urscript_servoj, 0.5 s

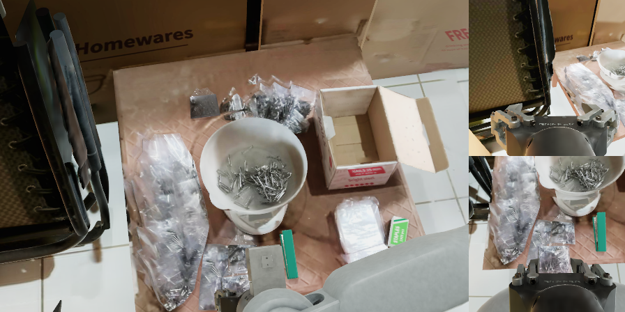R joints -8 66 -74 121 119 15 85, 298 31 83, 36 10 -93, 0 -99 -11, 51. L joints 114 -80 -73 -135 -12 33 44, 306 337 204, 79 -19 -58, -25 -97 -3, 102. Camera 95 69 1033, 42 -6 -90, -13 -99 0
servoj([-0.1442, 1.1595, -1.2833, 2.1052, 2.0768, 0.2676, 1.4779]) # right
rq_move(127) # right
servoj([1.9853, -1.4011, -1.2679, -2.3636, -0.2131, 0.5846, 0.7643]) # left
rq_move(0) # left

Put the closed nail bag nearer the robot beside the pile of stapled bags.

servoj([-0.0875, 1.1574, -1.2731, 2.1254, 2.1227, 0.2524, 1.4916]) # right
rq_move(170) # right
